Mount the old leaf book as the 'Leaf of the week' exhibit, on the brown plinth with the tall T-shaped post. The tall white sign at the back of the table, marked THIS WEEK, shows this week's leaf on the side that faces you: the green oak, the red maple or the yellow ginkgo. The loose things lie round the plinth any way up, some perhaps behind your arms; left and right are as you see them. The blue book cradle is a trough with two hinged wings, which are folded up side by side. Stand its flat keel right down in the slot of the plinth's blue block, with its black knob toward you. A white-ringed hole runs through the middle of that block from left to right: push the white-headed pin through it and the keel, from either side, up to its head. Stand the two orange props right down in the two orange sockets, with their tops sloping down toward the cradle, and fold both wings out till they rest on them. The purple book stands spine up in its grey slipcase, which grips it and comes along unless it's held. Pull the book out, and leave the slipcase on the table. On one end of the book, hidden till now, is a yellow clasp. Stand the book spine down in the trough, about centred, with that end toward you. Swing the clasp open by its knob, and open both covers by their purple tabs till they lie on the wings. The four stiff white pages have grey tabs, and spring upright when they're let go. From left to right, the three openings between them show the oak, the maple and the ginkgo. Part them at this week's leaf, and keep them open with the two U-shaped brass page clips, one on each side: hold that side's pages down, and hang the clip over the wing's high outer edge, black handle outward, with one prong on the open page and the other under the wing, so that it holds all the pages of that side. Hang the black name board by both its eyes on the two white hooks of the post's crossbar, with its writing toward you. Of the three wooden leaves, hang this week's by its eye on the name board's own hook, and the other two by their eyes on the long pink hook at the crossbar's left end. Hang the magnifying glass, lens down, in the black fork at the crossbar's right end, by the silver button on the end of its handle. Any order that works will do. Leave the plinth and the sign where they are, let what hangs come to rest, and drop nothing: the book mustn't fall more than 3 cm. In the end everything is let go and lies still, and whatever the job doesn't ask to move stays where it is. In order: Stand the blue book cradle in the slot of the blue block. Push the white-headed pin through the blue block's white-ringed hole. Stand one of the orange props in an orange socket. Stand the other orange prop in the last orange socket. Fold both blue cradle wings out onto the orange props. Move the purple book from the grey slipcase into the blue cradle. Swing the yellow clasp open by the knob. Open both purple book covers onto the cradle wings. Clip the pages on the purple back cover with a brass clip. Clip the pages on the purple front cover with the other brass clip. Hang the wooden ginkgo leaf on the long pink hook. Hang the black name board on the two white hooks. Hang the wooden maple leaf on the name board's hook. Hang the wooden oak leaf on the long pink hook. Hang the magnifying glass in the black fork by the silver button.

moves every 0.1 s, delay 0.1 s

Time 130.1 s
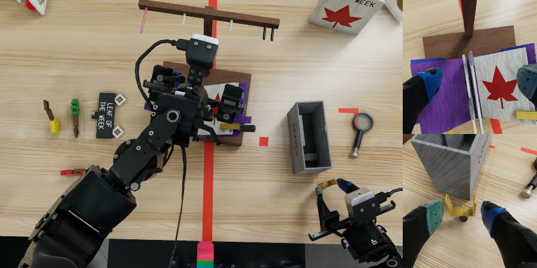C577 R562695269468552579593499538028e574626195 L499669312514582555596503471061e453637243

R500500501501500500473 L496495480520511509475
R500499501500500500473 L496495476522512509488
R501500500500500499473 L497494476522513509500e481506464
R500494500 L497494476522513510500e483504463
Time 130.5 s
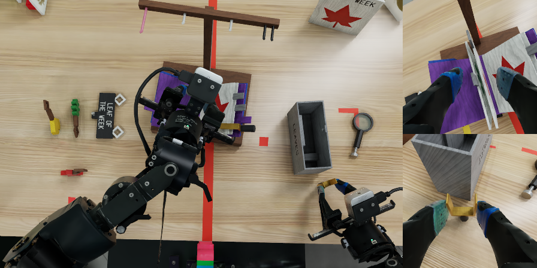C577 R562695269468552579592498538028e574625194 L497665306514562577588529462036e445639234

R500489500 L497496475521512509500
R501477500 L496496476522512509500
R502468501 L496496476522512510500
R494464502500500502490 L496496476522512510500
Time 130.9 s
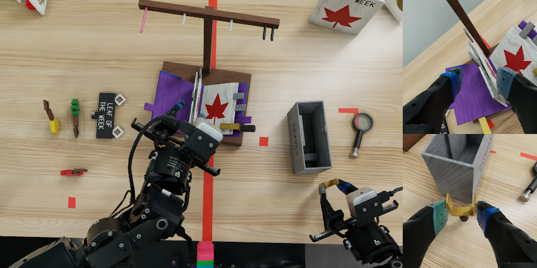C577 R562688269468553579592498538028e576621192 L495662297522534591575554462036e438638222

R488465503498501504490 L495496476521512510500e490494471
R469466505495503510490 L494498477521511511500e493495470
R453467508493504516490 L492499477521510511500
R446468510494504521490 L491498478522511511500
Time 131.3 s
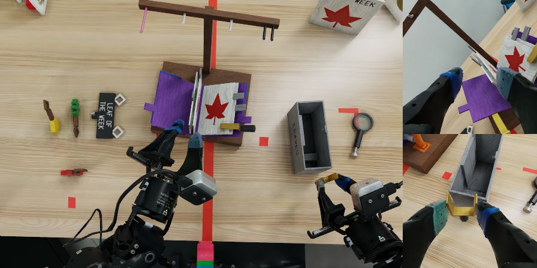C577 R551675271464555576593514534028e577617188 L494657288535505593560575473036e433635213

R449471511494505522490 L492497479522511511500
R452474513495505523490 L494498480520510510500e505499476
R454474515496505525490 L493498482519509509500e516503467
R456476515496506526490 L493501488512505506500
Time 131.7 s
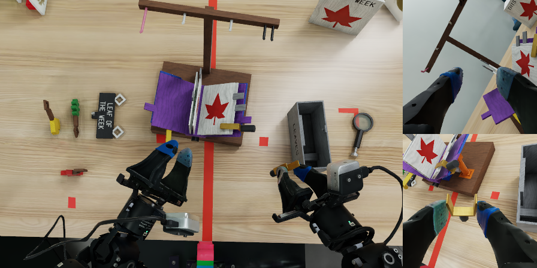C577 R532666275453548574585547523028e572622188 L492654280552481583546589492036e432633208

R457476515497506526490 L494503492506502504500
R458477515497505526490 L498501496503501502500e511502488
R458477515497505526490 L498501499e512503488
R461479514497505524490e466520507 L498502500
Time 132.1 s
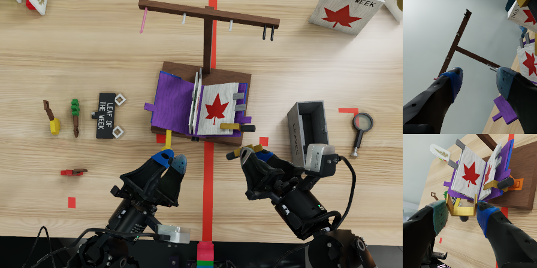C577 R515656281444532577563576514028e562631191 L491654278554478581542591496036e436634202

R464482513496505523490 L499502500
R475488509497504516490
R484493506498502510490 Le515503489
R493498503499501504490 Le515503489
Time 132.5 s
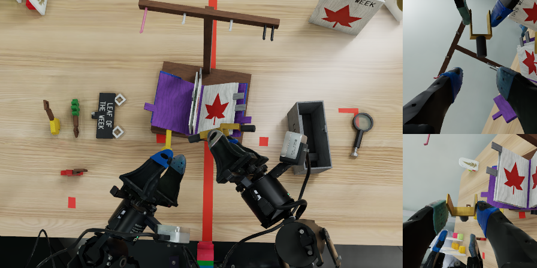C577 R504651285441521578544590509028e552636193 L491654278555478581542591496036e438635200

R498499501 L498502500
hold
hold
hold
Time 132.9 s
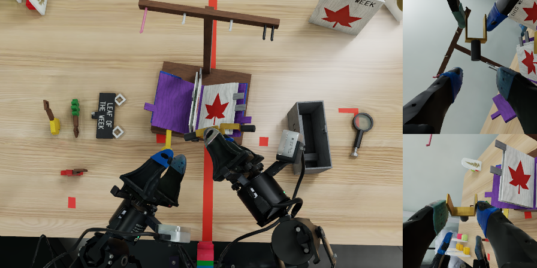C577 R503651285441521578543590508028e551637193 L491655278554478582543590496036e440635198

hold
hold
hold
hold
